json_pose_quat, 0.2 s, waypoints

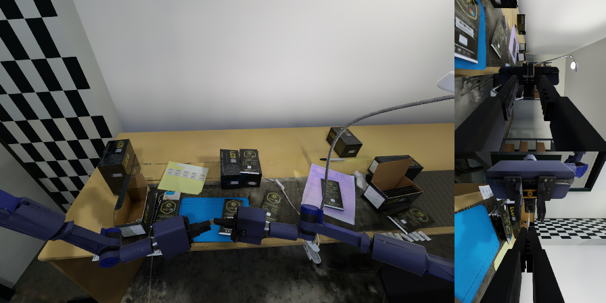R 519 31 154, 14 99 0, 0 0 100, 1. L 502 66 156, 37 -93 0, 0 0 100, 21. Base. Camera 170 0 744, 77 0 -64, 1 -100 1
{"right": {"position": [0.519, 0.031, 0.154], "rotation": [0.050, 0.051, 0.704, 0.706], "gripper": 0.001}, "left": {"position": [0.502, 0.066, 0.156], "rotation": [0.693, 0.696, 0.133, 0.133], "gripper": 0.021}, "base": [0.000, 0.000, 0.000]}

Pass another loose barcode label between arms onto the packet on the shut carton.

{"right": {"position": [0.518, 0.018, 0.155], "rotation": [0.051, 0.050, 0.705, 0.706], "gripper": 0.000}, "left": {"position": [0.497, 0.079, 0.156], "rotation": [0.694, 0.695, 0.133, 0.133], "gripper": 0.022}}
